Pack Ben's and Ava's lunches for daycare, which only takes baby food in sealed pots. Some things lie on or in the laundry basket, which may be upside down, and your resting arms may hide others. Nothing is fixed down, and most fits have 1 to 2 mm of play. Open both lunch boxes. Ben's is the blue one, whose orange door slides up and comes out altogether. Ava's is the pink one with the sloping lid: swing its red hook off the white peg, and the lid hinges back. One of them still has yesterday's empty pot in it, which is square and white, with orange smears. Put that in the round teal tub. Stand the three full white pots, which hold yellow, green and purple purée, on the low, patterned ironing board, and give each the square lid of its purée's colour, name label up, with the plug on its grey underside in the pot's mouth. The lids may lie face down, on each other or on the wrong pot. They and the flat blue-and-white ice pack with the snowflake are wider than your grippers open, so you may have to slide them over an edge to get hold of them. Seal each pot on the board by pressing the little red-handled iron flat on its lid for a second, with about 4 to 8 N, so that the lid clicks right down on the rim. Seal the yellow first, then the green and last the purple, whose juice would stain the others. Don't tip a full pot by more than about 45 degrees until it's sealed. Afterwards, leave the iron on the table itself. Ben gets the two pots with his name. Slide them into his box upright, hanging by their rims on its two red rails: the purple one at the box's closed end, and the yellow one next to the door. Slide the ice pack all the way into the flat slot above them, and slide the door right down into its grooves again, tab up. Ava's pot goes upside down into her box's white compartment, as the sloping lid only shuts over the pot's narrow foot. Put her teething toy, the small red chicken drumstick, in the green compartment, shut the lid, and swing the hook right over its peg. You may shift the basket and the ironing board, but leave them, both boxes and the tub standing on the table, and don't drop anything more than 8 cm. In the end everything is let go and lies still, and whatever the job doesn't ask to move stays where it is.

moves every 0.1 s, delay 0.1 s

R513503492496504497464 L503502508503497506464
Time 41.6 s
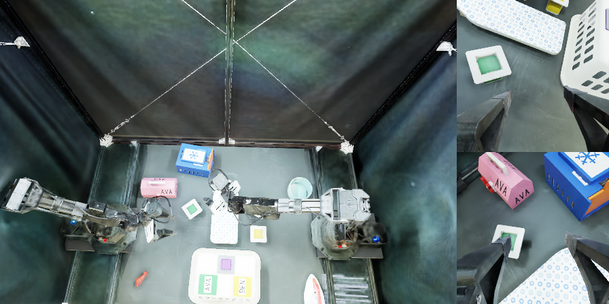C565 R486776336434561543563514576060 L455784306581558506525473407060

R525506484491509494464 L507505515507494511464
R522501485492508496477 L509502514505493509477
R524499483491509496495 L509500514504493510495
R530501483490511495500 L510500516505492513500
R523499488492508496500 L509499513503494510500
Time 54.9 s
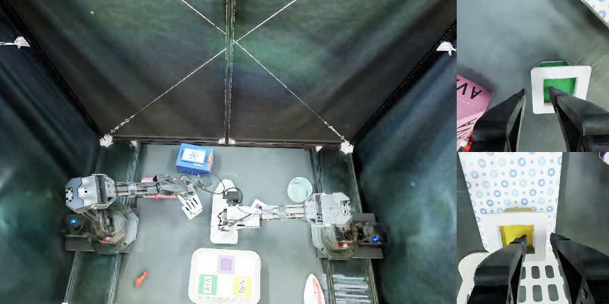C565 R509795305502600503600498496024 L464804332503600502559500419025

L499503500499499501490
L499503500500499501480
L499503500500499501485
L499503500500499501487
L499503500500500501487
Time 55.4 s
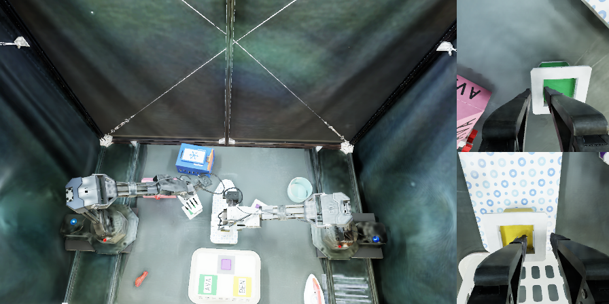C565 R509795305502600503600498496024 L464804332503600502560500420014

L499503501500500501487
L499490501500500500490
L500475501500500499490
L500468500
L501466500500500499490
L501478500
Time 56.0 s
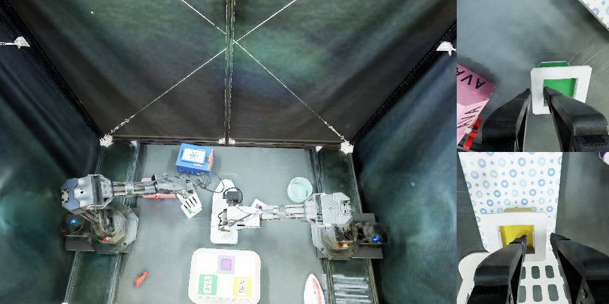C565 R509795305502600503600498496024 L464798332502600502560500420014

L501487500
L502493501
L502494501
L502494501
L502494501
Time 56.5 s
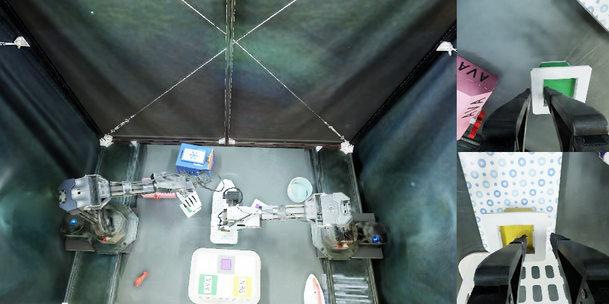C565 R509795305502600503600498496024 L463795332501600502560501420014

L503495501
L501497501
hold
hold
hold
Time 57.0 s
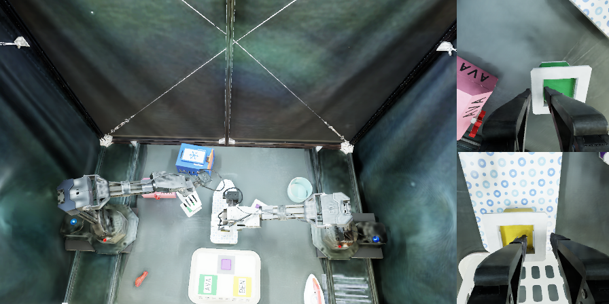C565 R509795305502600503600498496024 L464793332502600502560500420014

R500485501 L499502499
R501470502500500501500 L499505498499500501490
R499467501 L499506498
R508477507501505504500 L506501497499495502490
R521492513501511503500 L513497497499490502490
R526499515500512501500 L515496496499489502490
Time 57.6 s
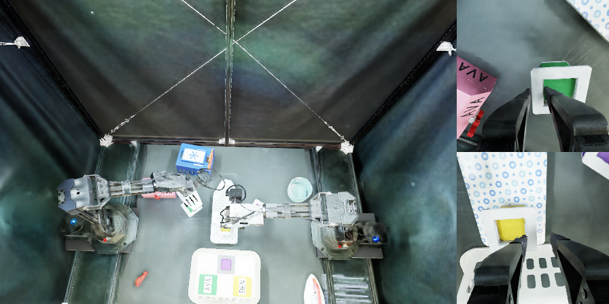C565 R515789307503600503599497490024 L466792332502600501565500424014

R529502517500513501500 L516495495500488501490
R532503516500514501500 L518494493500487501490
R530502515500513502500 L517495493499489501490
R530503516501513502500 L518496494499489501490
R532504516501513502500 L519497494499487501490
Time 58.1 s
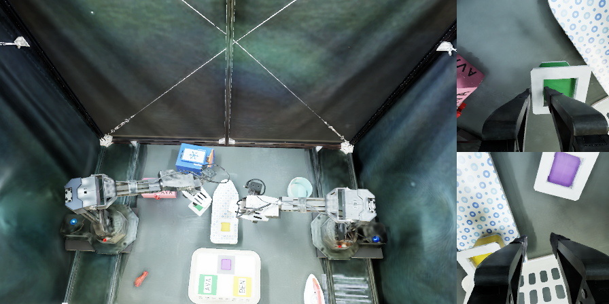C565 R528791315503600503595498469024 L473789331502600501579499439014

R530504515500512501500 L518497494500488501490
R532505517500513501500 L519499494500488501490
R534506517500514501500 L520501494499487501490
R531505516500513501500 L519502495499489501490
R518503509501508501500 L522505494499487501490
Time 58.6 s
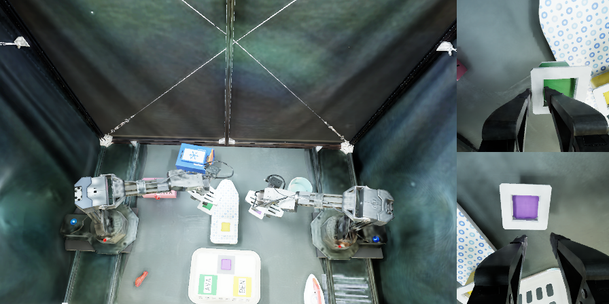C565 R542793322503600502588499452024 L481787330502600501589498455014

R506502503500503500500 L526508493500484501490
L518507493500489501490
L516509493500491501490
L515509495500490501490
R499501499 L516510495500489501490
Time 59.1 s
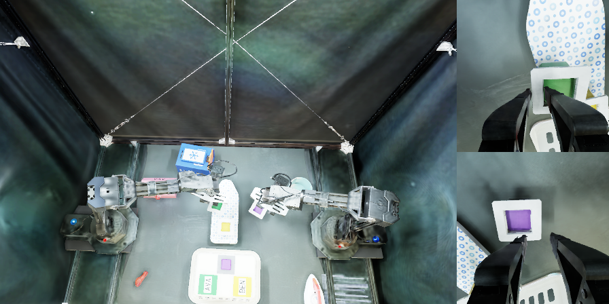C565 R545793324502600503585500447024 L490789329502600501597498476014

L511507495500493501490
L510505495500494501490
L509504497500494500490
L508505497500494501490
L509503497500494500490
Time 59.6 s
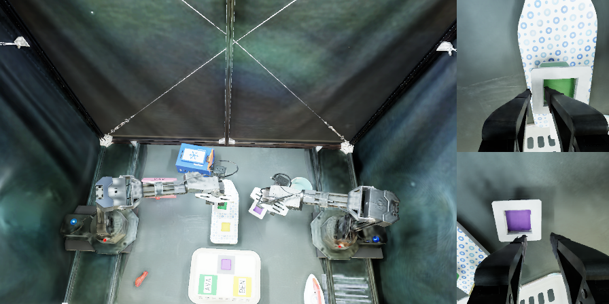C565 R545793323502600503585499447024 L495790328502600501599498488014

L509504496500494500490
L509503496500494500490
L506503496500496500490
L504502495
L502503496
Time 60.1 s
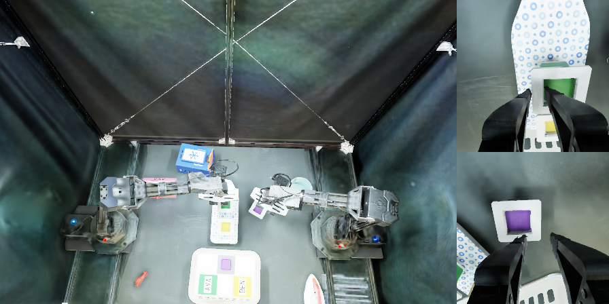C565 R545793323502600503585499447024 L497790329503600501600497495014

L501503496
L501503496
L501502496
L500502496
L500502498
hold
